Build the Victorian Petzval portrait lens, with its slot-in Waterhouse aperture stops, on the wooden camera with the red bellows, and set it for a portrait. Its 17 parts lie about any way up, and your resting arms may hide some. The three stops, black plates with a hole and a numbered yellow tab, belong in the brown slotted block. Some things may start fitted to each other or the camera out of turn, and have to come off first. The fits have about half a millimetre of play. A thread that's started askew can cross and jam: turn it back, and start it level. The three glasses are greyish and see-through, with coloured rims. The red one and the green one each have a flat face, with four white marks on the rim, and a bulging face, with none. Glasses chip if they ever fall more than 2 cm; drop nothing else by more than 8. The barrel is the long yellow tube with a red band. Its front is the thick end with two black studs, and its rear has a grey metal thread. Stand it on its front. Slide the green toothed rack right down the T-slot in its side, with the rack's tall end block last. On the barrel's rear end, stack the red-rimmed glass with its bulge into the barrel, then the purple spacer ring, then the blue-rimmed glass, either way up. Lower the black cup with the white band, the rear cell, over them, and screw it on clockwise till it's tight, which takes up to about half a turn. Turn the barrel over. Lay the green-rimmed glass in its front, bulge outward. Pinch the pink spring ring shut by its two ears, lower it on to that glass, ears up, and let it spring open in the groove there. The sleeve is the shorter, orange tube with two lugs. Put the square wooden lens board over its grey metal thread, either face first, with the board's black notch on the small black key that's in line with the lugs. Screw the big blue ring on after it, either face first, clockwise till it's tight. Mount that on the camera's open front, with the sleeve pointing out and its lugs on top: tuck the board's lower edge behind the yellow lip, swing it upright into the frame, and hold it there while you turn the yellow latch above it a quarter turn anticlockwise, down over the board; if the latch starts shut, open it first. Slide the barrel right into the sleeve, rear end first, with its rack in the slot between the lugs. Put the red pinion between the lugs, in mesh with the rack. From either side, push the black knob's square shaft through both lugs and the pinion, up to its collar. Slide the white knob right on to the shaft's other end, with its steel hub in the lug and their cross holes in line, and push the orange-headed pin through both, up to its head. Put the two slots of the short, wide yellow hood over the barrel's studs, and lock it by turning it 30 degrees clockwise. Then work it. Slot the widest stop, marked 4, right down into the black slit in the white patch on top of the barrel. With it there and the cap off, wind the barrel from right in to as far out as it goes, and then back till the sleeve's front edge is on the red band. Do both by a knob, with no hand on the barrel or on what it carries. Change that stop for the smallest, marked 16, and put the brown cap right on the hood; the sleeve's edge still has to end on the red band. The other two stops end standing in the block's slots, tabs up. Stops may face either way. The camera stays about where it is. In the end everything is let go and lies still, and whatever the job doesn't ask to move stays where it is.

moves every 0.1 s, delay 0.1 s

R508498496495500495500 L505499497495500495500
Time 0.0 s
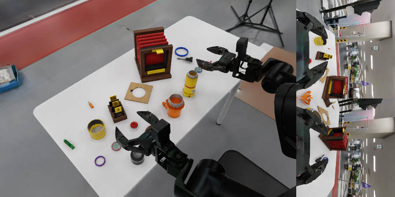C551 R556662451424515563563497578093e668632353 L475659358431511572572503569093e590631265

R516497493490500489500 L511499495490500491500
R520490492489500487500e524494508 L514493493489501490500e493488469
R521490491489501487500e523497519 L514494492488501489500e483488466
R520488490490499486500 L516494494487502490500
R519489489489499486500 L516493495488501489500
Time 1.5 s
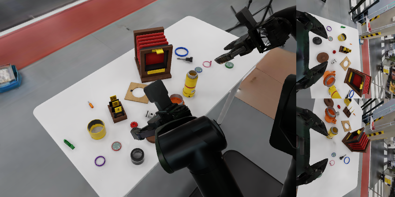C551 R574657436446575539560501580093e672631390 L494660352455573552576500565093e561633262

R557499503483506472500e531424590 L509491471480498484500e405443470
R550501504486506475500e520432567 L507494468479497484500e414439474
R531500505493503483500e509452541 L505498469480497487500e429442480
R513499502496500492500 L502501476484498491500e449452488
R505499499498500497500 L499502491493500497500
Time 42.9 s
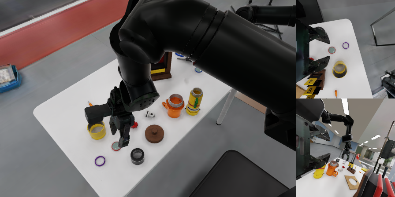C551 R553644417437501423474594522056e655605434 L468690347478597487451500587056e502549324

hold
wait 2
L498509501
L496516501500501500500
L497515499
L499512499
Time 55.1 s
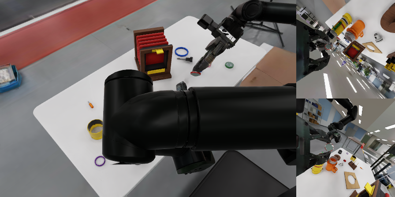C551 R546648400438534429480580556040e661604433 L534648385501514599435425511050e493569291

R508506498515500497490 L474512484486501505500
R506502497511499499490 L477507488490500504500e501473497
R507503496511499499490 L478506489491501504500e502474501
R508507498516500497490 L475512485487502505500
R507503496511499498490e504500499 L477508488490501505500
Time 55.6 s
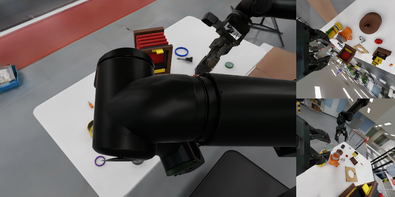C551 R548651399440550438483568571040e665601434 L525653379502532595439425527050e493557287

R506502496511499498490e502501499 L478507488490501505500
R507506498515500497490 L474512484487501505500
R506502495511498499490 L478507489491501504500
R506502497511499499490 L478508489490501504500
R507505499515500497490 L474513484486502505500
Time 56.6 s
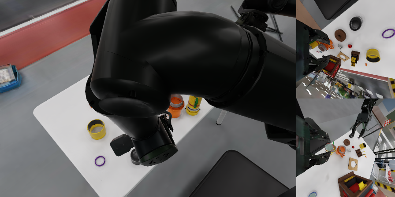C551 R556656397446579470487527595040e664601435 L501666363498570571453437561050e497538292

R507505497515499497490 L475513483486502504500e503492508
R505503494511498498490 L477508490491501505500
R504502494510498499490 L478508490491501505500
R506505498514500498490 L475513484486502505500
R504503495510499498490 L478510488490501504500
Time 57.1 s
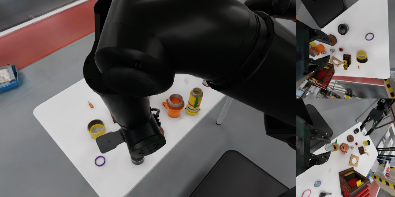C551 R559658397450586489487505599040e660602435 L490672356495583555459448575050e499534296

R501501495503498499490 L479510488490501504500
Re499493505 L476514483486502504500
Re501492505 L480509489490502504500
R500500502 L480510489490501504505
L477514484486501504505
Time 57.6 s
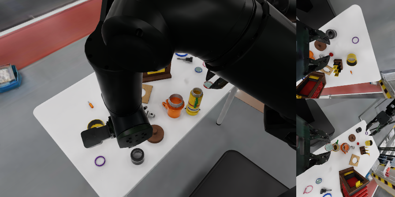C551 R560659396451587493486500599040e657602435 L480676349490591539464460584050e500534303

L480510490490502504500
L480510489490502504500
L476514483487502505500
L480511489490501504500
L484510490491501503500
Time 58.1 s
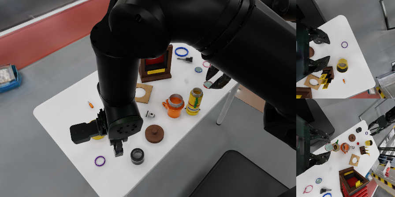C551 R560659396451587493486500599040e657601436 L467683340483597517469479593055e501537313

L482510489490502503500
Re501495503 L482510490491502503500
Re501494503 L488508493494501502500
L491507494495501502500
L492506495495501502500
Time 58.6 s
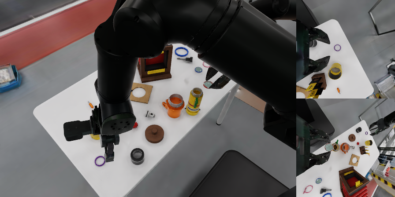C551 R560659396451587493486500599040e657600436 L460686335479598503471491595055e501542318

L493505495495500501500e498507500
L494504496496500501500e497506497
L495504498498500501500
L496504498498501501500
L495504496497501501500
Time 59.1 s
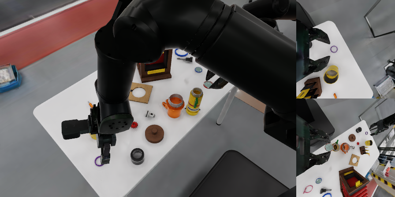C551 R560659396451587493486500599040e657600437 L456689333476597496472497596055e500545319

L495504497497500501500
L497503498
L500501500
hold
hold
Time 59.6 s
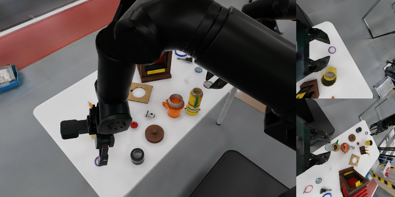C551 R560659396451587493486500599040e656600436 L454689332475597493472500596055e500547320

R490501499
R482502497
R484502497
R488503498
R488504499
R489504499
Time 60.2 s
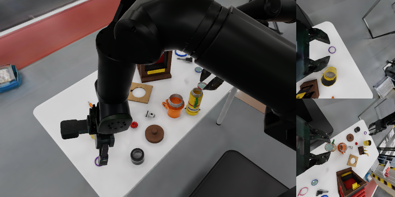C551 R553660395451587493486500599040e650602436 L454689332475597493472500596055e500547320

R492503499
R495502499
R497504499
R498507500
R500508499
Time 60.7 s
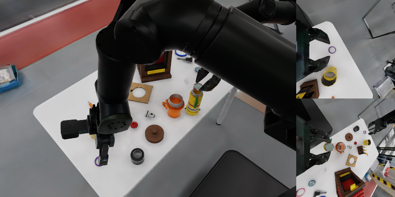C551 R549661395450587494486499599040e647603435 L454689332475597493472500596055e500547320

R501508498e502499501
R501505498e501498501
R501502500
hold
hold
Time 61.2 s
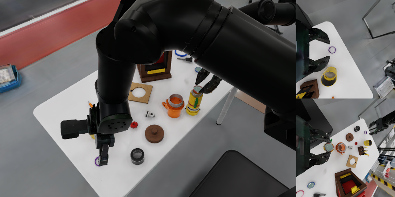C551 R550664394451587493485500599040e647603435 L454689332475597493472500596055e500547320

R500502501
R500504501
R501505500
R501505499
R501504499
R501504499
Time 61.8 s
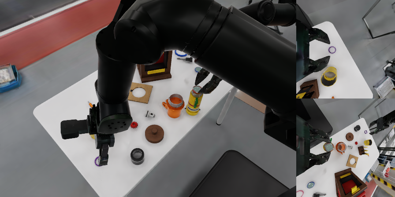C551 R549665394450587494485499599040e648604435 L454689332475597493472500596055e500547320

R501504499
R501504499
R501503499
R501503499
R501504499
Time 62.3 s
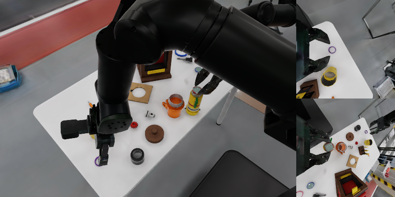C551 R549666394450587494485499599040e648604435 L454689332475597493472500596055e500547320

R501504499
R501503499
R500500500
hold
hold
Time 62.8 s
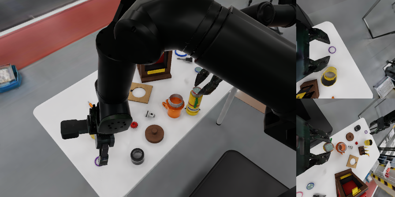C551 R549666394450587493486500599040e648604435 L454689332475597493472500596055e500547320

hold
hold
R501500500
R502500499
hold
hold
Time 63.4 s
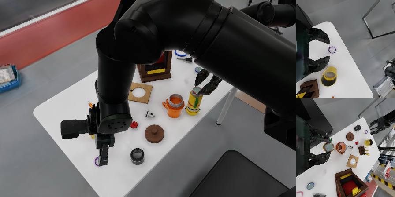C551 R549666394451587493486500599040e648604435 L454689332475597493472500596055e500547320

hold
hold
R501500500500500501514
R500500500500500501512
R500500500500500500510
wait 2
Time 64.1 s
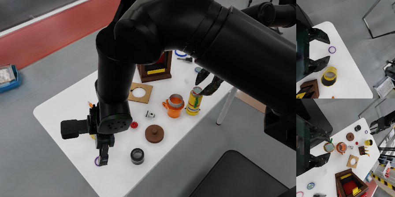C551 R550666394450587493485499599050e648604434 L454689332475597493472500596055e500547320

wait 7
L498509500
L497516500500501500500
L498515499
L498512499
L497511500
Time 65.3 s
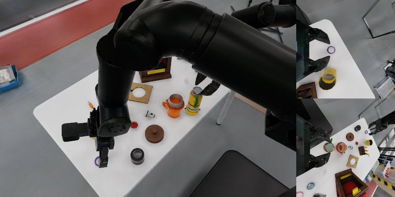C551 R550666394450587493485499599050e648604434 L453694332475597493473500596055e500551321

L498511499
L499507499
L498506500
L497507500
L498508499
